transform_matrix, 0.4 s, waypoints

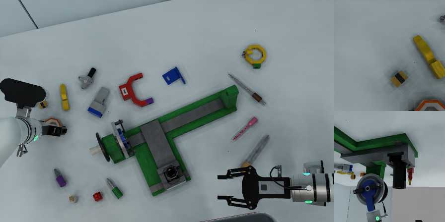R 160 -91 167, 29 91 -29, -96 29 -4, 35. L 434 271 20, 25 -13 -96, -48 -88 -1, 51. Camera 112 49 1063, 26 -7 -96, -26 -97 0
right matrix: -0.042 -0.957 0.286 0.160 -0.289 0.285 0.914 -0.091 -0.956 -0.045 -0.289 0.167; gripper: 0.035
left matrix: 0.841 -0.482 0.245 0.434 -0.465 -0.876 -0.127 0.271 0.276 -0.007 -0.961 0.020; gripper: 0.051

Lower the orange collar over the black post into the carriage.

left matrix: 0.843 -0.482 0.238 0.434 -0.465 -0.876 -0.127 0.271 0.270 -0.004 -0.963 0.020; gripper: 0.000
